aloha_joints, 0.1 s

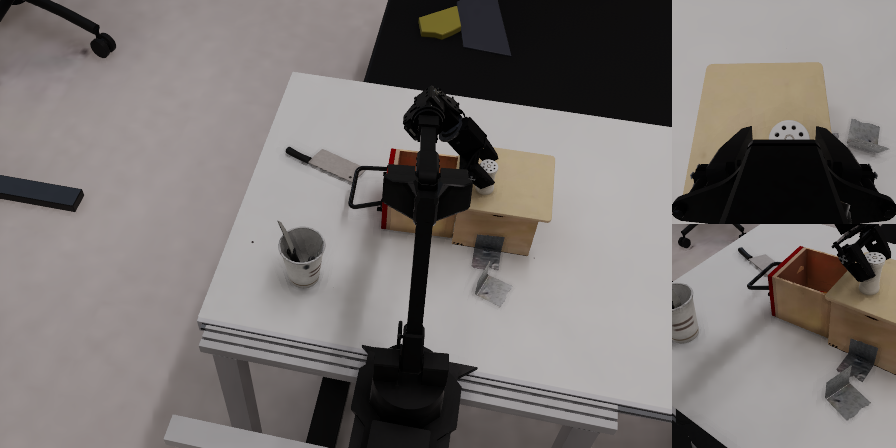R joints 6 24 -4 -43 78 108, 369 -66 147, -1 -67 -74, -100 2 0, 52. Camera -529 -17 1118, 60 13 -79, 21 -98 -1
[0.101, 0.412, -0.073, -0.749, 1.365, 1.883, 0.92]

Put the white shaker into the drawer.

[0.091, 0.418, -0.066, -0.753, 1.359, 1.878, 0.17]
